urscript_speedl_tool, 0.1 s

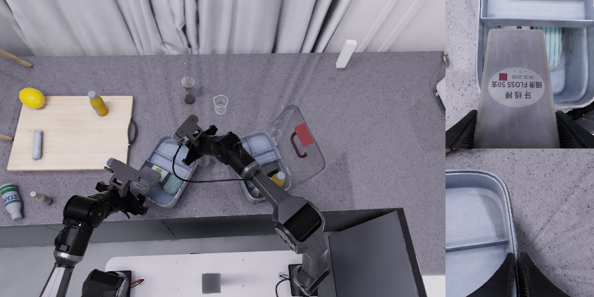R -71 921 394, -50 79 34, 57 1 82, 3. L -212 869 222, 21 89 39, 88 -1 -47, 58. Camera 1013, 3 92 38, 100 -4 0

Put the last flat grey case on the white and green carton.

speedl(in_tool([-0.003, -0.006, -0.002, 0.00, 0.00, 0.00]), a=5) # right
rq_move(255) # right
speedl(in_tool([0.048, 0.003, 0.118, 0.00, -0.07, 0.02]), a=5) # left
rq_move(212) # left
